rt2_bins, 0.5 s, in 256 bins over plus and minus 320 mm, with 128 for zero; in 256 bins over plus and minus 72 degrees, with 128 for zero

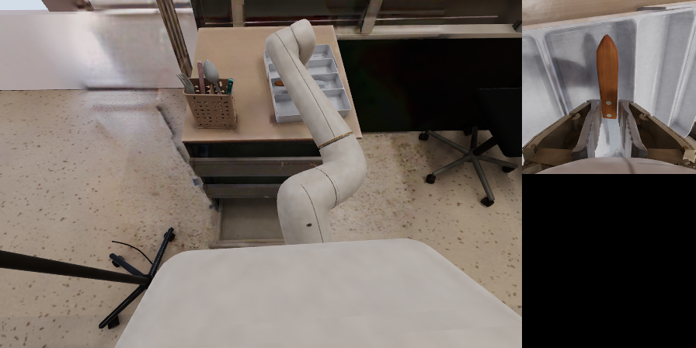R 862 -132 824, 46 -18 -87, 88 -1 47, 16. Camera 171 29 1454, 46 -3 -89, -6 -100 0

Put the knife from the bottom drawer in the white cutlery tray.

0 129 127 126 127 129 128 209
